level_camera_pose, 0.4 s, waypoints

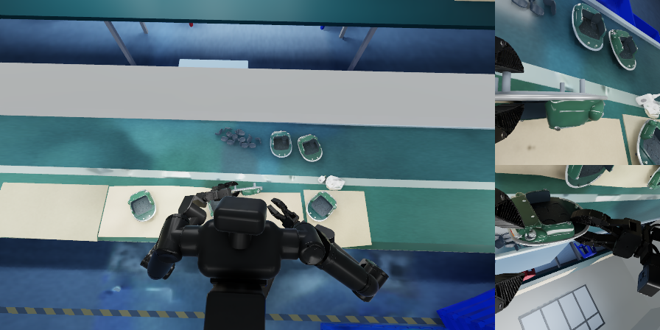R 132 1258 245, -69 15 71, 25 -87 42, 51. L -61 1327 344, 64 67 36, 19 32 -93, 36. Camera 1506, 0 94 34, 100 0 0
R533815311431515571525413542051 L485832336564567536519532407036

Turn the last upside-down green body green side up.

R534825307438511577516405526050 L498827334565572526524513404000
